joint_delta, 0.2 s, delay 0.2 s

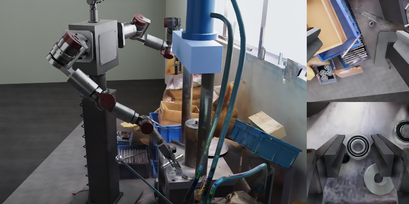R joints 139 -94 -120 -14 25 27 4, 507 -131 24, 49 22 -84, 41 -91 0, 33. L joints 36 48 -66 -114 -79 129 -70, 323 459 408, 2 -2 -100, 1 -100 2, 82. Camera 936 -1740 1029, -32 88 -34, 94 34 0

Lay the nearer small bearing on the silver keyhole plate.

R476521504411470555532490
